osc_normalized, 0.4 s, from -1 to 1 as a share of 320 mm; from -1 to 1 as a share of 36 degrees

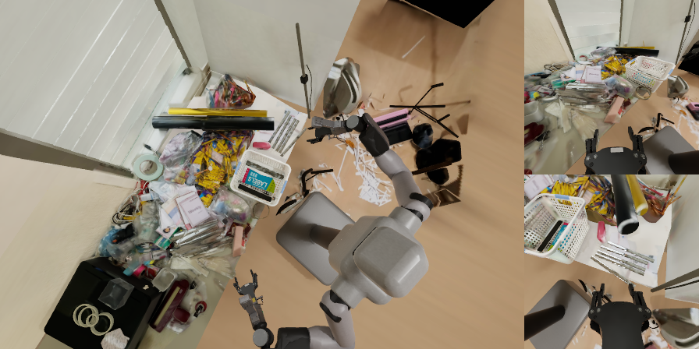R 479 -293 114, 49 40 -77, 59 -80 -4, 56. L 259 426 154, 74 -32 -59, -40 -92 -1, 70. Camera 395 158 1406, 10 -10 -99, -74 -68 0

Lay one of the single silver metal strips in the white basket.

[0.031, 0.054, -0.056, -0.161, 0.190, 0.373, -0.33, 0.000, 0.000, 0.000, 0.000, 0.000, 0.000, -1.00]
